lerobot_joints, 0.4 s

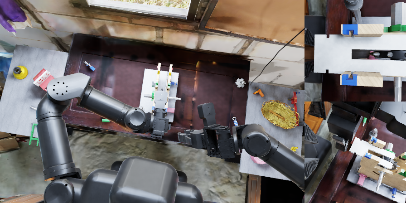R joints -96 -79 94 -143 -155 46 -45, 248 -114 290, 8 48 -87, 43 -81 -41, 24. L joints 89 155 70 -128 168 -17 75, 273 -9 157, 1 0 -100, 3 -100 0, 18. Camera 148 -8 1376, 19 3 -98, 16 -99 0
{"right_j1.pos": -96.2, "right_j2.pos": -79.4, "right_j3.pos": 93.6, "right_j4.pos": -142.5, "right_j5.pos": -154.6, "right_j6.pos": 45.7, "right_j7.pos": -44.9, "right_grip.pos": 25, "left_j1.pos": 89.2, "left_j2.pos": 155.0, "left_j3.pos": 69.7, "left_j4.pos": -127.6, "left_j5.pos": 167.6, "left_j6.pos": -16.5, "left_j7.pos": 75.4, "left_grip.pos": 19}

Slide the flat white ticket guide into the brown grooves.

{"right_j1.pos": -96.2, "right_j2.pos": -79.4, "right_j3.pos": 93.6, "right_j4.pos": -142.5, "right_j5.pos": -154.6, "right_j6.pos": 45.7, "right_j7.pos": -44.9, "right_grip.pos": 25, "left_j1.pos": 89.1, "left_j2.pos": 154.9, "left_j3.pos": 69.9, "left_j4.pos": -126.0, "left_j5.pos": 167.9, "left_j6.pos": -14.8, "left_j7.pos": 75.3, "left_grip.pos": 0}
